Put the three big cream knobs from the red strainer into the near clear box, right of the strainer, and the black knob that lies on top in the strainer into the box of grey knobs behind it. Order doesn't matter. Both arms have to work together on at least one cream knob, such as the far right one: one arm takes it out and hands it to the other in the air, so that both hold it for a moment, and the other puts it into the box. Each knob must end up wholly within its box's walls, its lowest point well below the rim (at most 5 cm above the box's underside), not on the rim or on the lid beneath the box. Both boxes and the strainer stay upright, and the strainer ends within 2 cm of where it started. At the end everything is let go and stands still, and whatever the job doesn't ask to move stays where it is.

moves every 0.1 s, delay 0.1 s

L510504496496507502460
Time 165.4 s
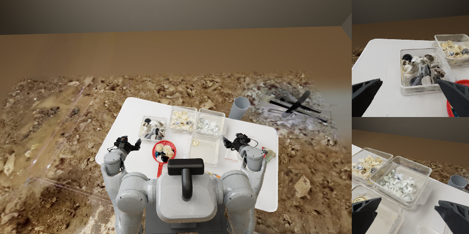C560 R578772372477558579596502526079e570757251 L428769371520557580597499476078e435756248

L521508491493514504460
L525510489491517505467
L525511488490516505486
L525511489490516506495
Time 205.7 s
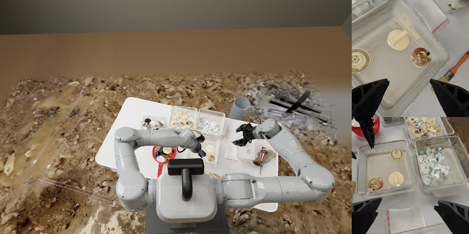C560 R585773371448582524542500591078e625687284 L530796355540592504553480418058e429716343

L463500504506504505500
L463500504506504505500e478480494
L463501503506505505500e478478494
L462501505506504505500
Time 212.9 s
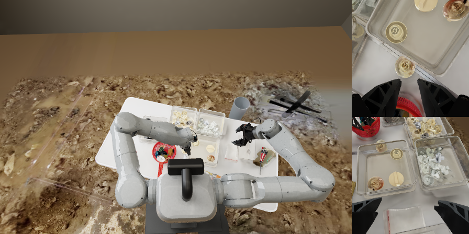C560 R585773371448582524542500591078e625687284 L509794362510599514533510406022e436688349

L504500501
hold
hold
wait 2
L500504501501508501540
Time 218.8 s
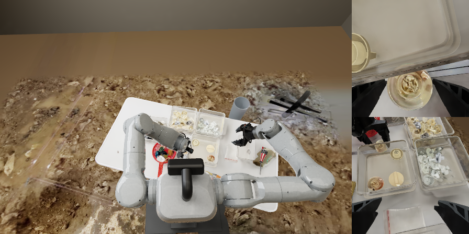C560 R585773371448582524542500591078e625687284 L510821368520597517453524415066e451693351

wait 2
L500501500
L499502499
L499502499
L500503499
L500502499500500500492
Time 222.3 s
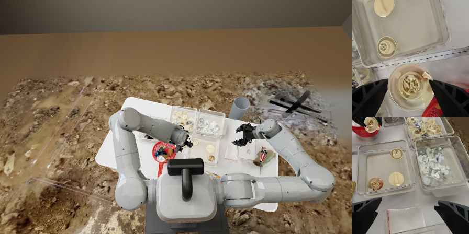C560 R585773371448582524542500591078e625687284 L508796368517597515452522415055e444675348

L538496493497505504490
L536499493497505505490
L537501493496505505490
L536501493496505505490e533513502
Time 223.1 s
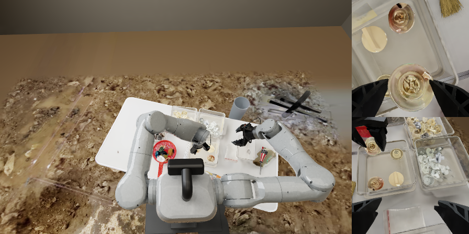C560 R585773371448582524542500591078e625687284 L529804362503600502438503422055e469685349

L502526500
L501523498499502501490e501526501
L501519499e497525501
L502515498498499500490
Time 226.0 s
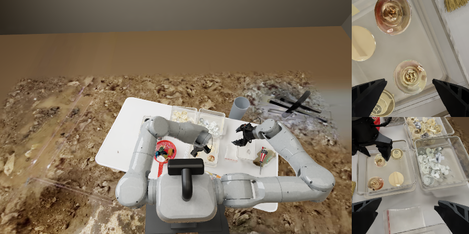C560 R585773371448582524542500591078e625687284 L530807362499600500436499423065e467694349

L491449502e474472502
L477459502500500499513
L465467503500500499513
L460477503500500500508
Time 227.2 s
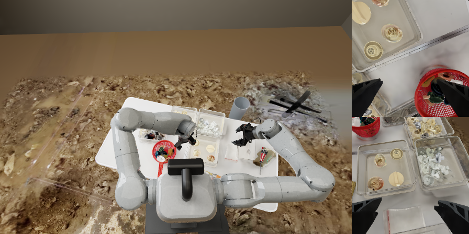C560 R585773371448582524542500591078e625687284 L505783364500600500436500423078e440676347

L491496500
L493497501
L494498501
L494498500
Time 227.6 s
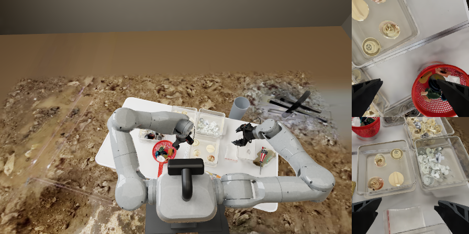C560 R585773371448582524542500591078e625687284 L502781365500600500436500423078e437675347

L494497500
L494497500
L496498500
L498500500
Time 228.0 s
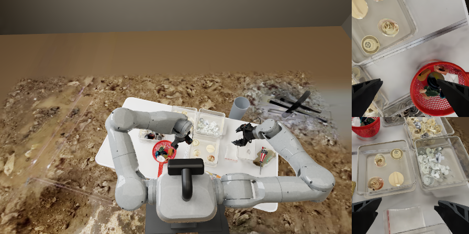C560 R585773371448582524542500591078e625687284 L500781365500600500436500423078e436674346

hold
hold
hold
hold
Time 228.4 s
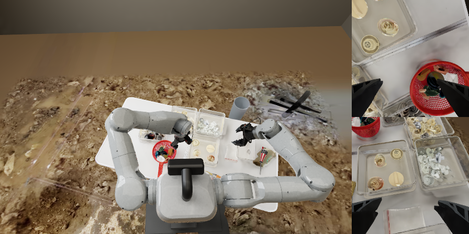C560 R585773371448582524542500591078e625687284 L500781365500600500436500423078e436674346

hold
hold
hold
hold
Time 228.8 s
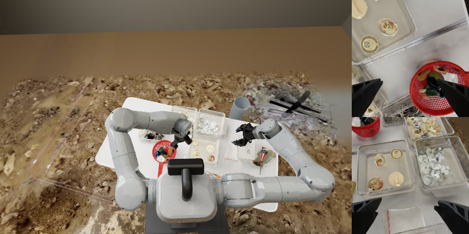C560 R585773371448582524542500591078e625687284 L500781365500600500436500423078e436674346

hold
hold
hold
hold
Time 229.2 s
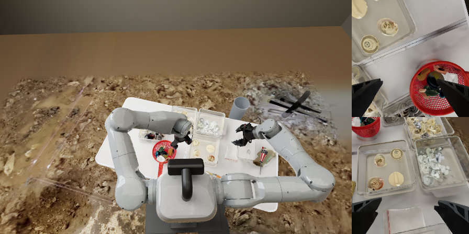C560 R585773371448582524542500591078e625687284 L500781365500600500436500423078e436674346

done
